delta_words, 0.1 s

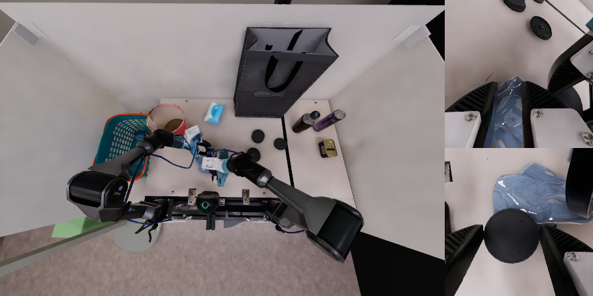R -35 630 79, -40 92 4, 12 1 99, 73. L -69 630 183, 77 63 0, 34 -41 -84, 29. Camera 690, 0 96 28, 100 0 0

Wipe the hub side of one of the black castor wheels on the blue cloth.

R right 8 down 7 near 21 tipnear 1 tipright 2 close 18 L left 2 down 6 near 1 tipleft 2 close 1
